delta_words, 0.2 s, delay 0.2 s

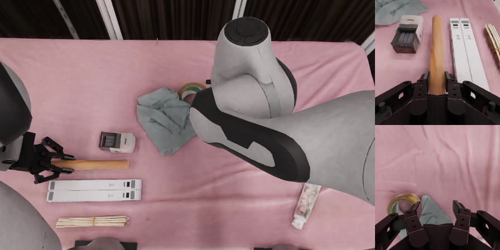R 98 691 298, 1 100 -1, 1 -1 -100, 56. L -347 827 192, 67 74 1, 1 -1 -100, 26. Camera 871, 1 93 36, 100 -1 0

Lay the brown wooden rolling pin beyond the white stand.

R right 0 close 1 L left 1 down 16 away 3 tipaway 0 open 24
